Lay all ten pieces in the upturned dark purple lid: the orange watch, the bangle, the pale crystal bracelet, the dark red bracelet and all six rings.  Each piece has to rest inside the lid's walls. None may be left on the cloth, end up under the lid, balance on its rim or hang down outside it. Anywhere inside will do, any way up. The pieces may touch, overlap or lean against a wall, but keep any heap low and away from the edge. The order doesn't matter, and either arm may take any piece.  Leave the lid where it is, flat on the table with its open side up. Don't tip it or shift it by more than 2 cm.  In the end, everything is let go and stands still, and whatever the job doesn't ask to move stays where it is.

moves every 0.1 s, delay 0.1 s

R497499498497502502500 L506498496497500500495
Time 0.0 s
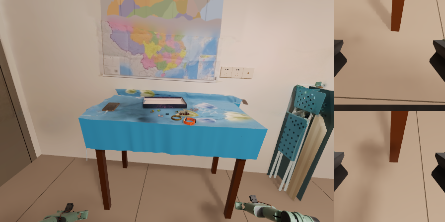C521 R613694408503568573600498498076e612648269 L390706399501568573600499499077e385650259 E500521

R493496497495504505500 L511497489494500501500
R488492494494505506500 L523492481493501501494
R483492490493505506500 L533488474493501501500e505500496
R477489486493506506494 L542485469492501501495e507500496
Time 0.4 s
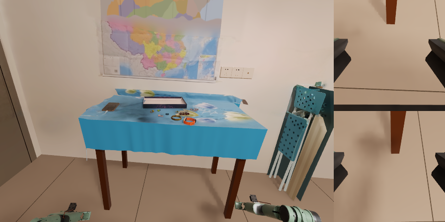C521 R610693404503575566600503491076e608648272 L400702393502574567600498499070e389650260 E500521

R473486482493506506494 L546484464491502502500
R469484480492506506493 L548482464491501502494
R467483478492507506500 L549482464491501501495e516500506
R465482477492507506500 L550482465491501501493e511499512
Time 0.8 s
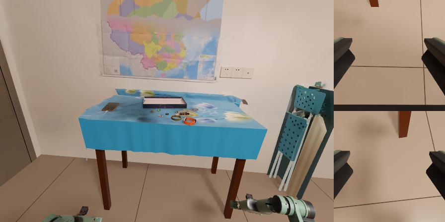C521 R599687395503583556597510480069e598647276 L422694377502583556600500497062e397650261 E500521

R465483477491508506500 L547482464491502502500
R466482477491508506494 L547481465491501501493
R465482477491508505494e484493516 L549481465490501500495e527495520
R465482477491508505493e488492518 L550480465490502501493e523493525
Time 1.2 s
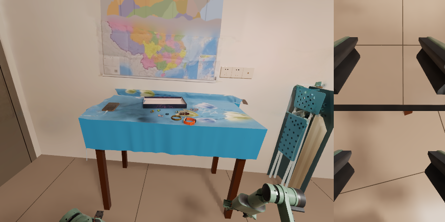C521 R587681385503589545594513467065e587644280 L440687363501589546600501495055e407649266 E500521

R466482477491507504500 L549480466491502501500
R469482478491509504500 L549480465490501501493
R465482477491509504500 L549480465490502501495e521487535
R465481477491508504494e487489519 L549480466491503500493e514485542
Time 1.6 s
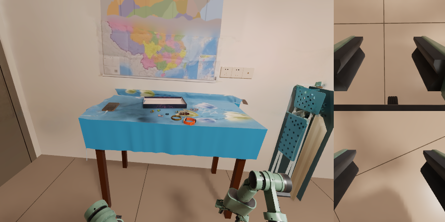C521 R574674375503595531587513453060e580641287 L461678348501595532600501494047e419645276 E500521

R465481477491508504494e493489520 L549480466491503501500
R470483479492508502494 L548479467491502501493
R471484480492508502500 L549479467491502500500e519470549
R473485482492508502500e488487516 L546480468492503501494e518466549
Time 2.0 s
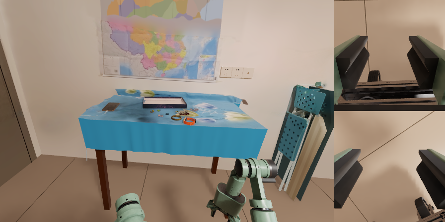C521 R559666364502599517579509439053e573635295 L486669331502599517600500492037e429634297 E500521

R476487484492507502500e494488517 L544480470493504501500
R481489488493506502495 L537483475493503501495
R484491491493507502495 L530486480493503500500e515465533
R488494493493507501495e498490514 L520490486494502500495e508474524
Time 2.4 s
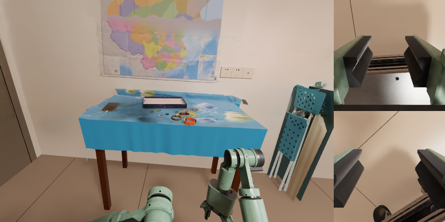C521 R552663358501600507572503431050e569631299 L500663320500600507599500490032e436622311 E500521

R491495496494506501500e503492515 L513493491494502500500
R495497499497502501500 L505497496497501500500
R497498501 Le499497504
R498498501 Le499497504
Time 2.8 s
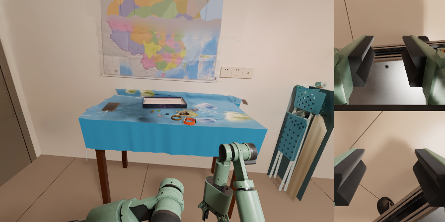C521 R549661356501600500568499426047e568628303 L505661317500600500599500489028e439615317 E500521

R497499500
R497499500
R497499501
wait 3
R500493500e500493500 L500493500e501492500
R500486500e500486500 L500486500e501485500
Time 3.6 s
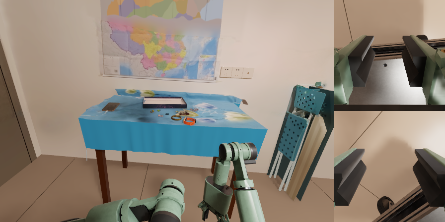C521 R549661356500600499567499426047e568627303 L505660317500600500599500489028e439614317 E500521

R500484500e501481498 L500484500e500481498
R500482500e501479498 L500482500e500479498
R500482500e500481499 L500482500e500481499
R500482500e500482500 L500483500e501482500
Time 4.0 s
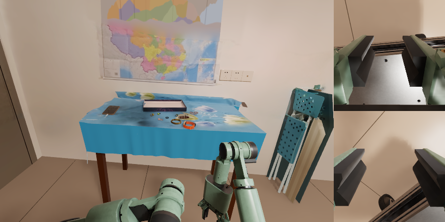C520 R550658359500600500567500426047e569625306 L506658319500600500599500488028e440612319 E500521

R499483500e501481498 L500484500e500481498
R500482500e501479498 L500482499e500479498
R500483500e501481499 L500482499e500481499
R500483500e500483500 L500482500e501482500
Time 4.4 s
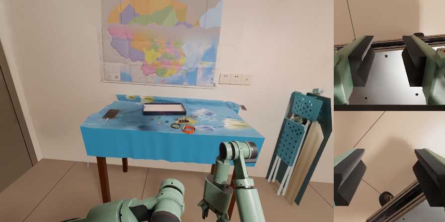C521 R549659358500600500566500425047e567627305 L504659318500600500599500487028e438613320 E500521

R500482500e500483500 L500482501e501482500
R500483500e502481498 L500484501e500481498
R500482500e501480498 L500482500e499479498
R500482500e500481499 L500482499e500481500
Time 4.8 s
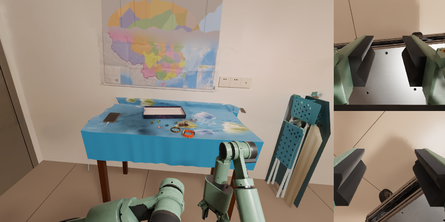C521 R550659360500600500568500427047e569626307 L506658319500600500599500489028e440612319 E500521

R500483500e502480498 L500484500e499481498
R500482500e502479498 L500482500e499479498
R500483500e501481499 L500482500e500481499
R500482500e500482500 L500482500e501482499
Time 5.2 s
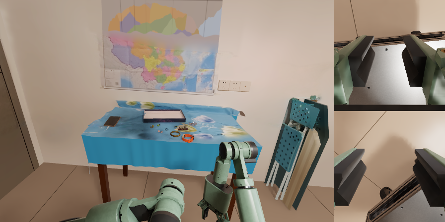C521 R549661358500600500568500427047e568628305 L506661317500600500599500489028e439615318 E500521

R500483500e501481498 L500483500e500481498
R500482500e501479498 L500482500e499479498
R500482500e501481499 L500482500e500481499
R500482500e500482500 L500483500e501482500
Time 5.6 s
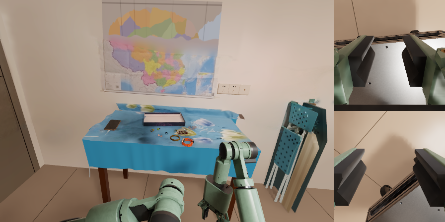C521 R550663360500600500567500426047e569630307 L506662320500600500599500488028e440616321 E500521

R500484500e501481498 L500484500e499481498
R500482500e501480498 L500482500e500479498
R500482501e500481500 L500482500e501481499
R500483500e500482500 L500482499e501482500
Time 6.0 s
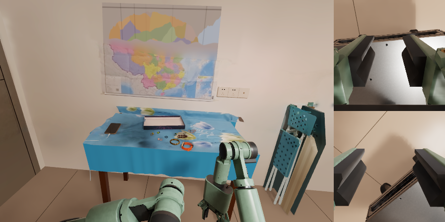C521 R548660357500600500567500426047e567627304 L504659317500600500599500488028e438613318 E500521

R499483500e502481498 L500483500e500481498
R500481500e502479498 L500482500e499479498
R500482500e501481499 L500483500e500481499
R500483500e500482500 L500483500e501482500
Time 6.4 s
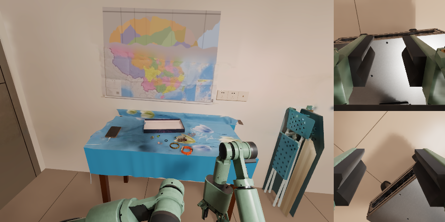C521 R549658358500600500568500426047e568625305 L505658318500600500599500489028e439612318 E500521

R500484501e501481498 L500484500e500481498
R500482500e501479498 L500482500e500479498
R500482500e500481499 L500482499e500481499
R500482500e500482500 L500482500e501482500
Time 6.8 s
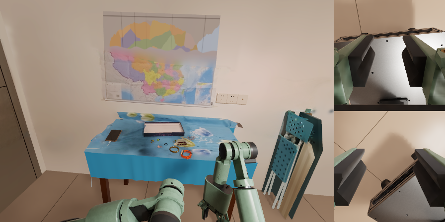C521 R549661357500600500567500426047e568628303 L505661317500600500599500488028e439615317 E500521

R499483500e501481498 L500483500e500481498
R499482500e501479498 L500482500e500480498
R500482500e501481500 L500483500e500481499
R500483500e500482500 L500483500e500482500
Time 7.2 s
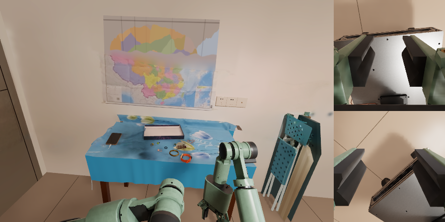C521 R552660360500600500568500426047e571628307 L508660320501600500599500488028e442614320 E500521

R500483500e500483500 L500482500e501482500
R500482500e500483500 L500482500e501482500
R500483501e501481498 L500484500e499481498
R500482500e501479498 L500482500e499479498
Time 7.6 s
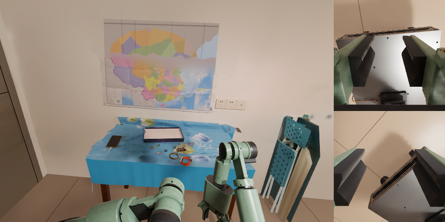C520 R549656361500600500568500426047e568624308 L506656321500600500599500489028e439611321 E500521

R500482500e501481499 L500482500e500481499
R500483500e500482500 L500483500e501482500
R500483500e501481498 L500484500e499481498
R500482500e501480498 L500482500e500480498
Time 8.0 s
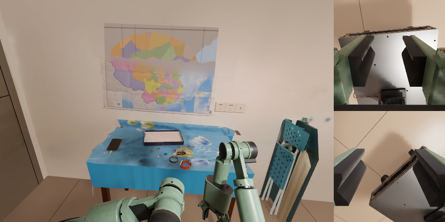C521 R550657357500600499567499426047e569625304 L506657317500600500599500488028e440611318 E500521

R500482500e501481499 L500482500e501481499
R500483500e502480498 L500484500e499481498
R500482500e502479498 L500482500e499479498
R500483500e501481499 L499483499e500481499
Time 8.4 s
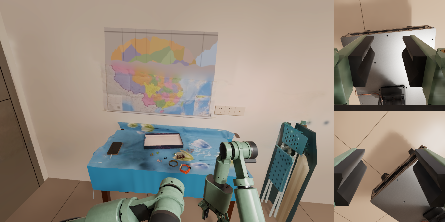C521 R551660357500600500568500426047e570628305 L507659317501600500599499488028e441614318 E500521

R500490500e500490500 L500490499e501489500
R500498501e501495498 L500498500e500496498
Re502496497 Le500497497
Re502496497 Le499497497
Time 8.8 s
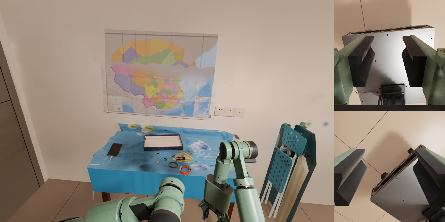C521 R548660357500600499567499425047e566628305 L504659318500600500599500488028e438614319 E500523

Re502496497 Le499496498
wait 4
E500656
E500656
E500609
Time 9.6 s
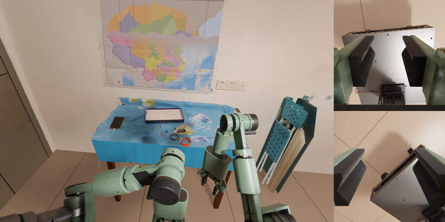C530 R549659359500600499567499425047e567626306 L504658319500600500599500488028e438612321 E500533

E500539
E500506
hold
hold
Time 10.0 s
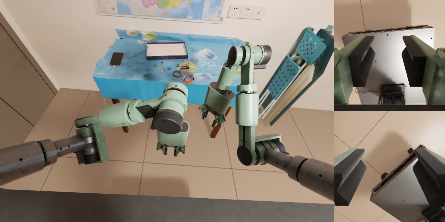C552 R554653352500600499566499425047e571620300 L509652313500600500599500486028e443607316 E500552

B505500501
B510501501
B515501500
B519501500
B520502500
B520502500
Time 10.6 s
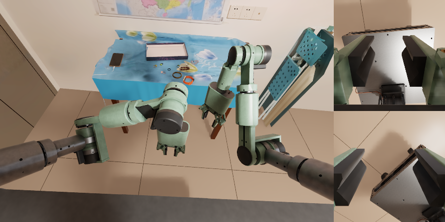C552 R552652353500600499566499425047e570620301 L508652314500600500599500487028e442606316 E500552

B520502500
B520502500
B520502500
B520502500
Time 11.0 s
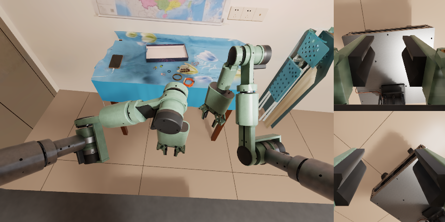C552 R550656354500600499566499425047e568623302 L505655315500600500599500487028e439609318 E500552

B520503500
B519503500
B519503500
B519502500
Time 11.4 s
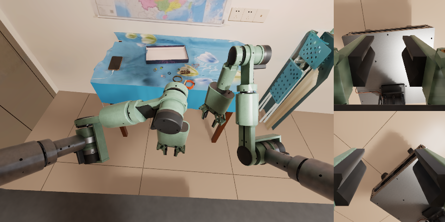C552 R551651353500600499565499424047e569619300 L506650314500600500599500486028e440605317 E500552

B520502500
B520502500
B520502500
B520503500
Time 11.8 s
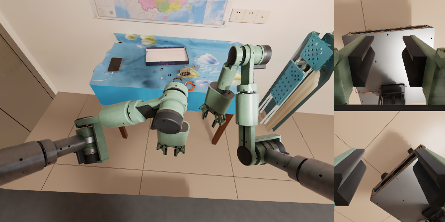C552 R552652353500600499566499425047e569619301 L506651315500600500599500486028e440606317 E500552

B520503500
B520503500
B520502500
B520502500
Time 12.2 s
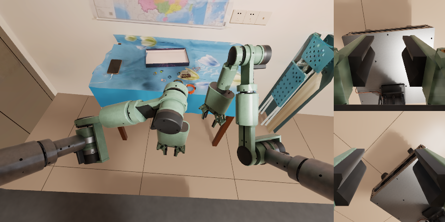C552 R552651354500600499566499425047e570618301 L507650315500600500599500487028e441604317 E500552

B520502500
B520502500
B520502500
B520502500
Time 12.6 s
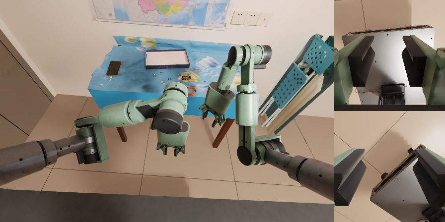C552 R548652356500600499566499424047e566619303 L503651317500600500599500486028e437605320 E500552

B520503500
B519503500
B519503500
B519502500
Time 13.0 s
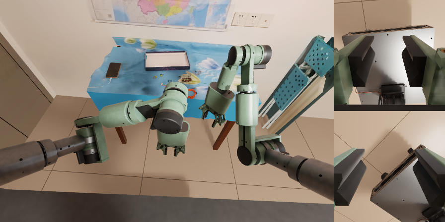C552 R551648355500600499566499425047e568616302 L506647316500600500599500486028e440602318 E500552

B520502500
B520502500
B520502500
B520503500
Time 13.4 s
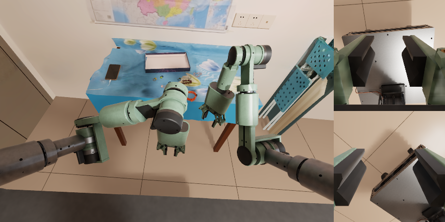C552 R551651357500600499566499425047e569619304 L506651318500600500599500486028e440605320 E500552

B520503500
B520503500
B520502500
B520502500
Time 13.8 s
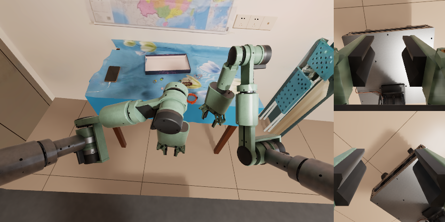C552 R554652355500600499566499425047e571620302 L509652316500600500599500487028e443606318 E500552

B520502500
B520502500
B520503500
B520503500
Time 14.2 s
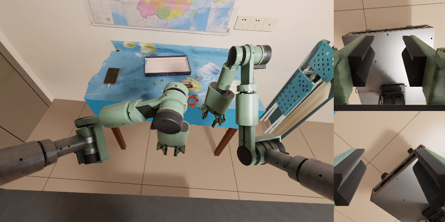C553 R553659350500600499566499425047e570626297 L508658311500600500599500486028e442612313 E500552

B519503500
B519502500
B519502500
B520502500
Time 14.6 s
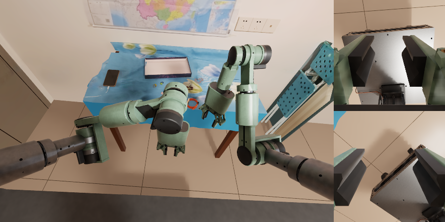C552 R551652354500600499566499425047e569620302 L506651315500600500599500487028e440606317 E500552

B520502500
B520502500
B520503500
B520503500
